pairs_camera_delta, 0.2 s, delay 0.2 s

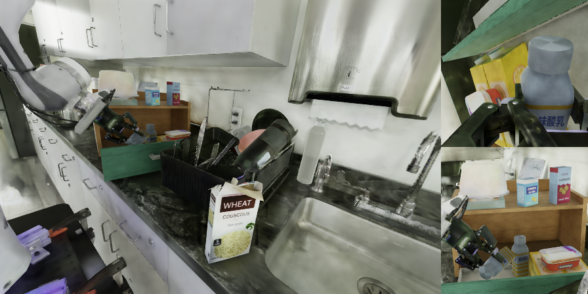R -341 -33 717, 68 58 45, -69 71 12, 47. Camera 352, 9 -94 -32

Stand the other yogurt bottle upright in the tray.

position x=-18 y=-15 z=+33 rotation rx=-17.7 ry=-27.2 rz=-40.4 grip=-40
